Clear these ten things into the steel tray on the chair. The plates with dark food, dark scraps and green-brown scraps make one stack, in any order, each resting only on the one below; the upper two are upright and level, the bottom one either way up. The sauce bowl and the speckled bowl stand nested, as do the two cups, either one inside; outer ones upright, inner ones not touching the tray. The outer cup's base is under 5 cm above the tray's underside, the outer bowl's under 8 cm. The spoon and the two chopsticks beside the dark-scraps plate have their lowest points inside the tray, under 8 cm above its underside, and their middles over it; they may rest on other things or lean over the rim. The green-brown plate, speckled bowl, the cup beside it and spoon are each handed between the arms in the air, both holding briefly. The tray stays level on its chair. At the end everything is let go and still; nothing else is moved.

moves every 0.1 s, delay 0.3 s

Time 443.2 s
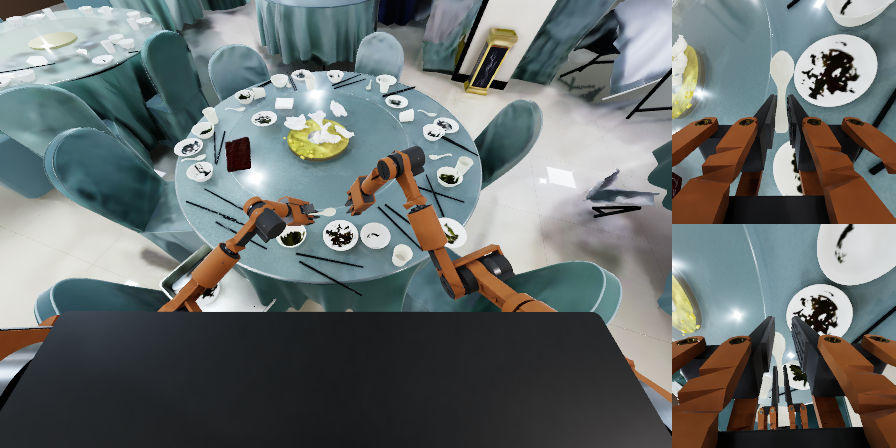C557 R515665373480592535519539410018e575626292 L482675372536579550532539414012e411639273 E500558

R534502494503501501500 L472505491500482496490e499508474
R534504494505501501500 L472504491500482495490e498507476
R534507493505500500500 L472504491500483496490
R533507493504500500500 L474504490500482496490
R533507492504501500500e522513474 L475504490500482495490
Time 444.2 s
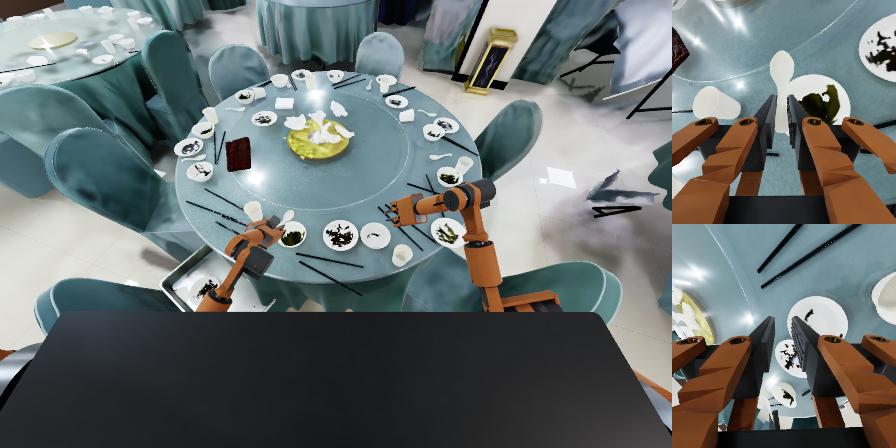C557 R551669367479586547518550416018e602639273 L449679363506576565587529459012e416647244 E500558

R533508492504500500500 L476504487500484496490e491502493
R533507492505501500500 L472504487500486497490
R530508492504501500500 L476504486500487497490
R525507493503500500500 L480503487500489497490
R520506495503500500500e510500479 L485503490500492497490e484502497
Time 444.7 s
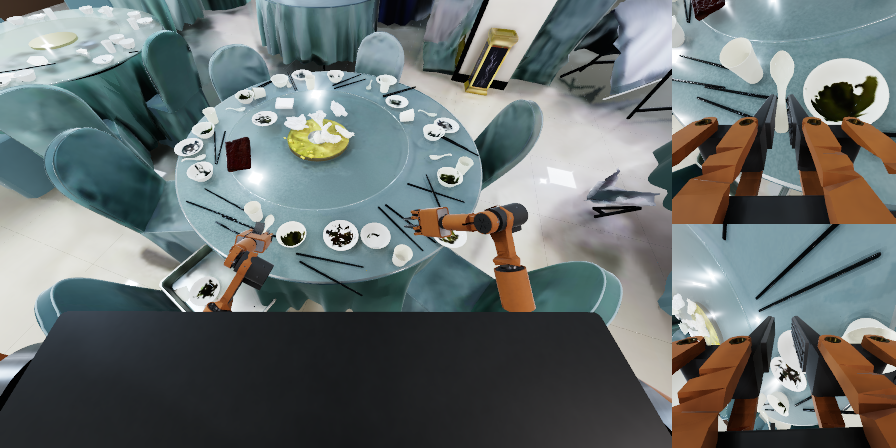C557 R568672363478581554517558420018e616641258 L435681356490576564597521490012e418648237 E500558

R511504497e502501487 L493502495500496498490e478502504
R508503497 L494501496500497500490
R511502497501500500500 L493501495501495499490
R511502497 L494501496501495498490
R508502498501500500500 L496501496500496498490e487501503
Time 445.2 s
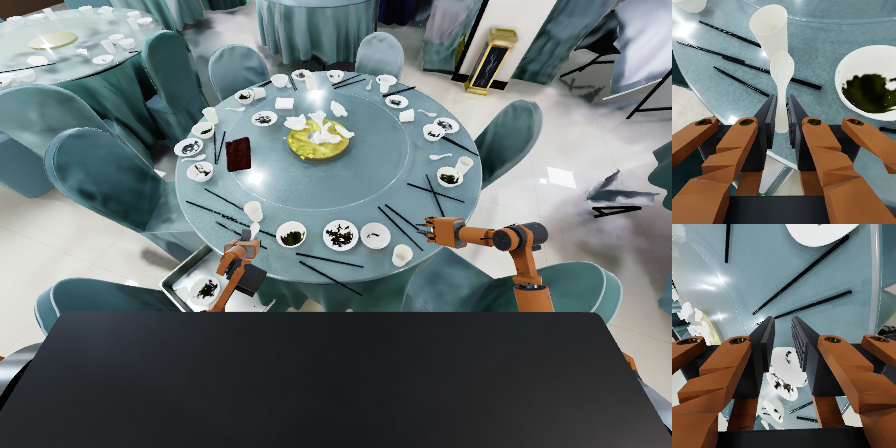C557 R579675360478578558517562423018e624641246 L425683350482577561598518507012e414648232 E500558

R506501499 L497500497e484501506
R505502498501500500500 L497500499500498500490
R505501499 L498501499
R505501499 L498500498501498499490e491501501
R505501499501500500500 L498500498501497499490e489501502
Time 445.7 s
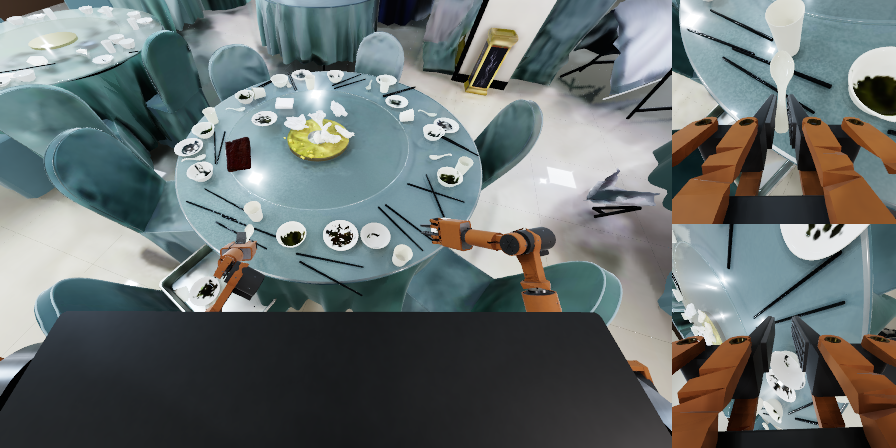C557 R583676359478577560517563424018e627641243 L422684348479578559598516514012e412648232 E500558

R504501499 L498500499
R502501499
L502500501
L502500501
L502500501
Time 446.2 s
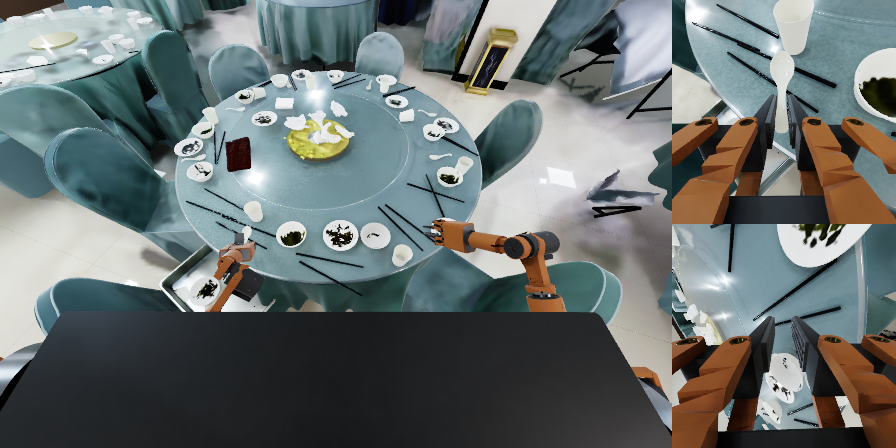C557 R585676359478577560517564425018e628640241 L420684346477578559597515518012e411648232 E500558

hold
hold
R514504496503500501500 L489503491500492498490
R528507492505500501500 L478505481500485496490
R533509488506501500500 L476507476499483496490
R532508488507501500500 L477507475499482496490
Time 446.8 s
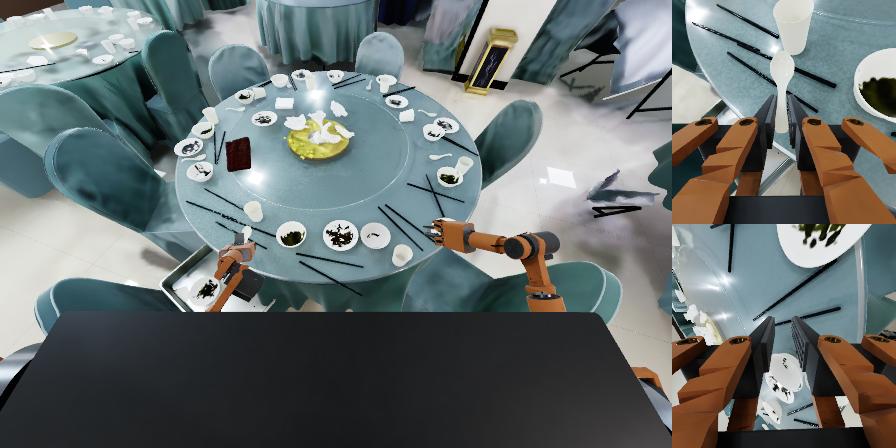C557 R586676359478576561517565426018e629640239 L419684346476577559597514520012e411648231 E500558

R531509487506501501500 L479509476500482496490e502499489
R531509487507501501500 L481511477500482496490e497500492
R531509487507500500500 L482513479499483496490
R531510486506500501500 L484516480500482496490
R531509487507501501500e516481473 L486518481500482496490
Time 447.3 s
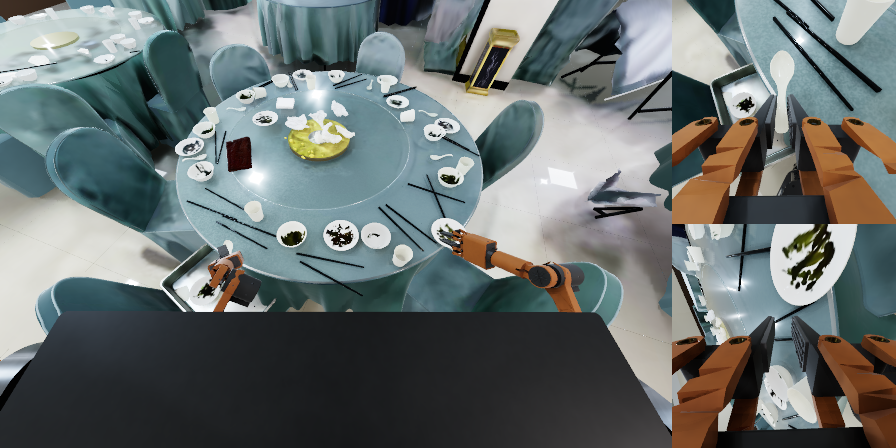C557 R602680353477567571516574435018e640633220 L407688334465580549585506552012e416647224 E500558

R531509487507501501500e517480477 L488520481499482496490e498500500
R522507489504501501500 L490524482500489497490e482501494
R515504493502501501500 L490527484
R511503496503500501500 L492529483499499500490
R506502497 L495530485
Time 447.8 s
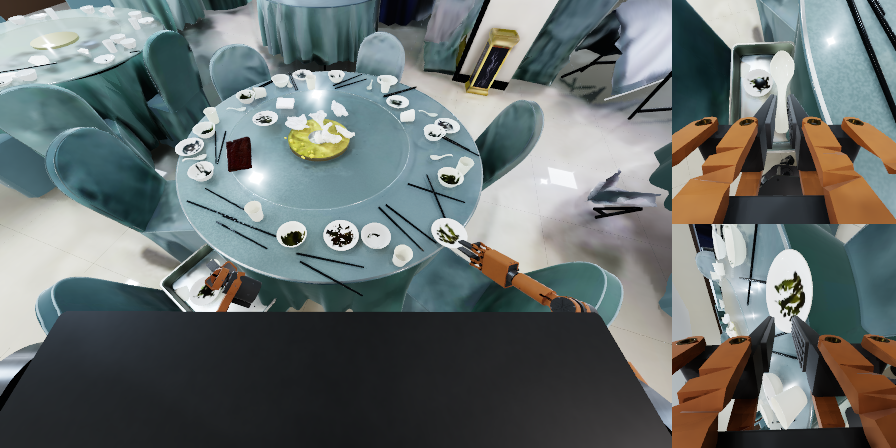C557 R619685347477557579515582445018e650623206 L399697323457583535563500577012e418647221 E500558

R501501499 L497532487e485498489
L498532488e485499491
L500532491
L502533492500499500490
L502533493
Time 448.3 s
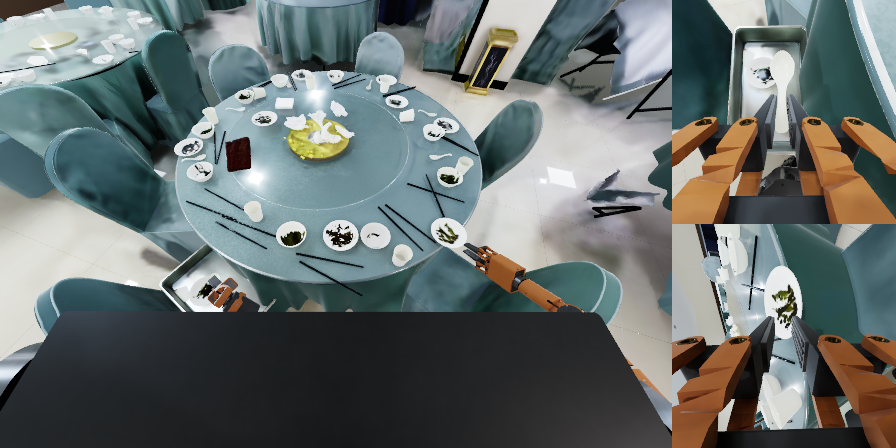C557 R622685345477554581514584448018e653619204 L396713315456583534562500579012e411646213 E500558

L502533493
L503533493
L503532494
L503532494
L503533494500499500490
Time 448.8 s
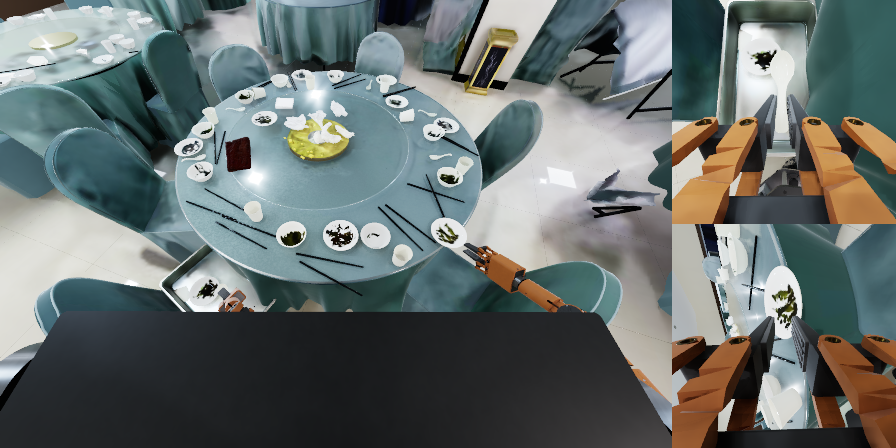C557 R622685345477554581514584448018e653619204 L398732310457584533561500579012e409645212 E500558

L503533494
L502532496e496503512
L502533497e495503515
L501532498
L501530499
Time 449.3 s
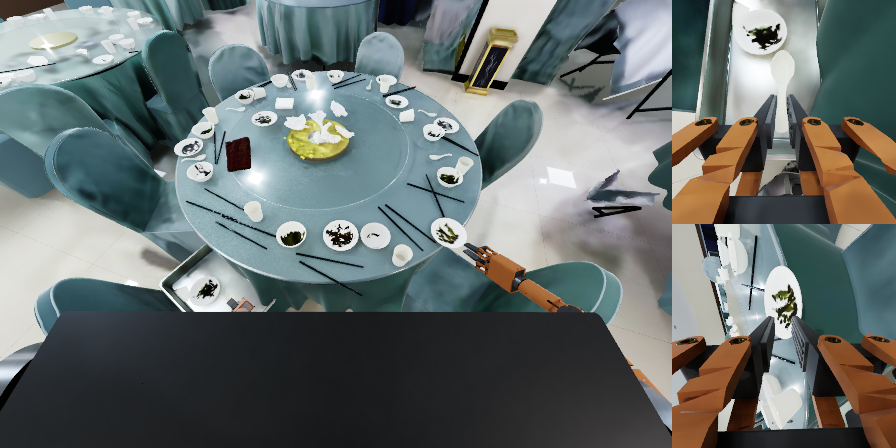C557 R622685345477554581514584448018e653619204 L399750306456584533560500580012e410646215 E500558

L500526501
L500520502
L501516501
L500513501
L500509501
